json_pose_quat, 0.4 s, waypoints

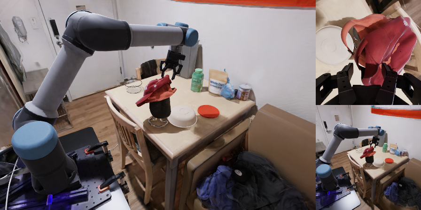R 688 227 310, -24 4 -97, -85 47 23, 54. Camera 115 -540 754, 45 69 -56, 84 -54 0
{"arm": {"position": [0.688, 0.227, 0.310], "rotation": [0.095, 0.510, -0.851, -0.080], "gripper": 0.054}}

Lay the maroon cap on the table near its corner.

{"arm": {"position": [0.686, 0.227, 0.307], "rotation": [0.092, 0.509, -0.852, -0.078]}}
